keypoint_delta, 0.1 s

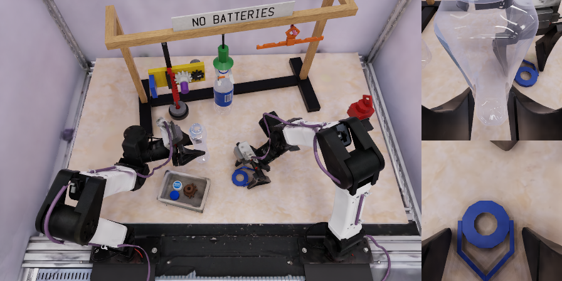R 72 941 394, -76 55 -34, -41 0 91, 82. L -64 812 433, 96 7 26, 26 4 -97, 34. Camera 960, -3 87 49, 100 4 0

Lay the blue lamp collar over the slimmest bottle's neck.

R499500501504501495499501502 L500500500491499532509502467
